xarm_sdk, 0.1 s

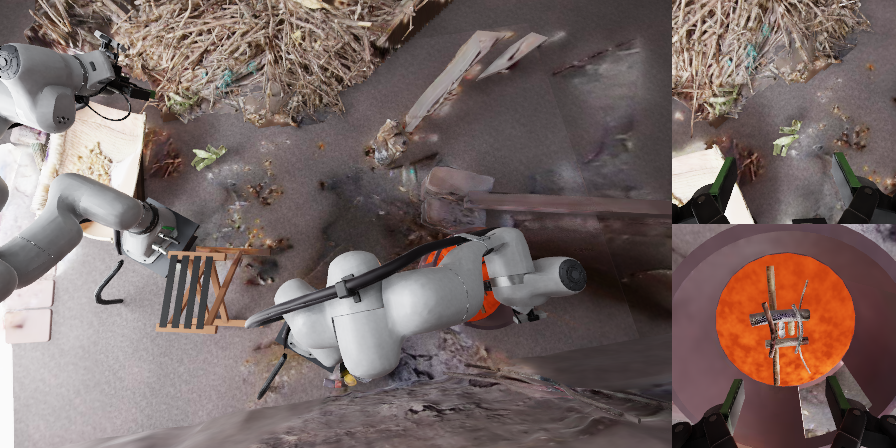R 357 -803 395, 0 0 -100, -67 75 0, 80. L 353 412 561, 50 0 -87, -1 -100 -1, 91. Camera 91 -384 1424, 19 10 -98, 47 -88 0
right.set_servo_cartesian([356.9, -802.8, 395.4, 179.8, -0.1, -138.2])
right.set_gripper_position(752)
left.set_servo_cartesian([353.3, 412.2, 560.8, -179.2, -29.8, -1.2])
left.set_gripper_position(850)

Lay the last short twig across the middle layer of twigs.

right.set_servo_cartesian([355.9, -799.8, 396.9, 179.6, 0.0, -138.4])
right.set_gripper_position(746)
